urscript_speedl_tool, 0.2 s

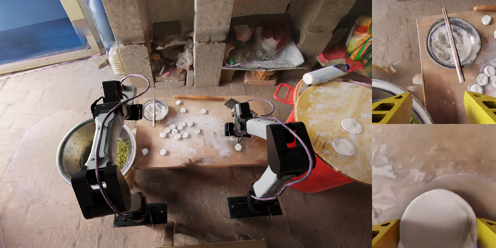R 238 833 495, 1 90 43, 100 0 -3, 67. L -229 648 490, 5 78 63, 100 0 -8, 48. Camera 852, -1 84 54, 100 1 0

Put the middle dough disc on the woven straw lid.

speedl(in_tool([0.056, -0.005, -0.065, 0.03, 0.26, 0.01]), a=5) # right
rq_move(78) # right
speedl(in_tool([0.000, 0.000, 0.000, 0.00, 0.00, 0.00]), a=5) # left
rq_move(122) # left
